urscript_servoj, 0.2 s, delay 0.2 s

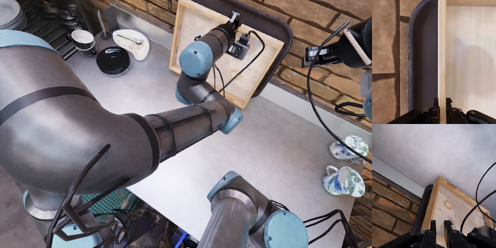R joints 46 -127 111 -95 -70 -42, 373 -316 421, 49 0 -87, -2 100 -1, 15. L joints 39 -63 103 -201 -76 -95, 639 -217 304, 77 -56 -31, -25 19 -95, 10. Camera 76 7 762, 41 -6 -91, -6 -100 3
servoj([0.7949, -2.2188, 1.9332, -1.6643, -1.2273, -0.7277]) # right
rq_move(210) # right
servoj([0.6795, -1.0937, 1.7934, -3.5125, -1.3217, -1.6511]) # left
rq_move(225) # left

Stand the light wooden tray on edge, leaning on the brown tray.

rq_move(208) # right
servoj([0.6866, -1.0515, 1.7568, -3.5258, -1.3279, -1.6476]) # left
rq_move(255) # left
